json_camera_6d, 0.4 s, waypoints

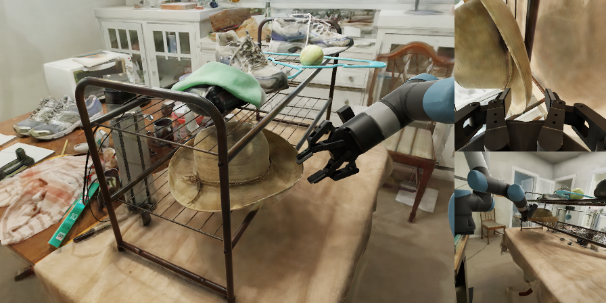R 176 35 669, -82 56 8, 56 79 26, 45. Camera 553, -3 -86 -50
{"arm": {"position": [0.176, 0.035, 0.669], "rotation": [-0.080, -0.257, 0.963, 0.560, 0.787, 0.257], "gripper": 0.045}}

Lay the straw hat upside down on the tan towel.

{"arm": {"position": [0.149, 0.055, 0.670], "rotation": [-0.082, -0.253, 0.964, 0.553, 0.793, 0.255], "gripper": 0.045}}
